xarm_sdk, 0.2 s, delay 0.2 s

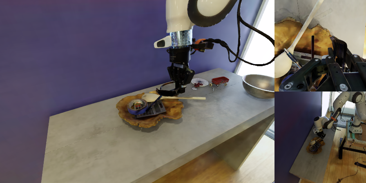R 468 370 147, -21 0 -98, -97 12 21, 24. Camera 146 739 442, 74 -39 -54, -49 -87 -4
arm.set_servo_cartesian([467.5, 369.9, 147.2, 167.9, -1.2, -96.6])
arm.set_gripper_position(235)

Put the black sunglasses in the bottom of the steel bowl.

arm.set_servo_cartesian([445.7, 297.7, 152.1, 169.4, 0.2, -96.2])
arm.set_gripper_position(1)
